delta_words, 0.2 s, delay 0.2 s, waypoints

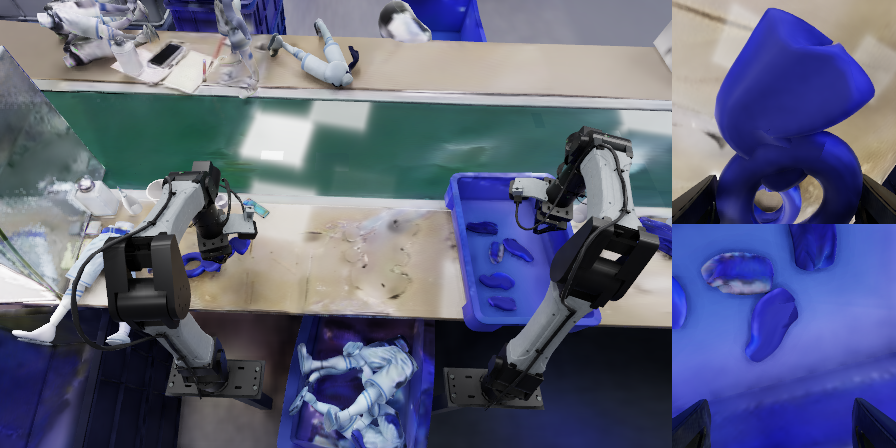R 499 769 459, -1 100 -2, 32 2 95, 70. L -277 831 405, -2 100 -6, 29 -5 -96, 67. Camera 922, 1 87 50, 100 -1 0

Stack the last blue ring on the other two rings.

R up 1 tipaway 0 open 1 L left 72 down 14 near 12 tipaway 1 cw 6 tipright 1 close 41
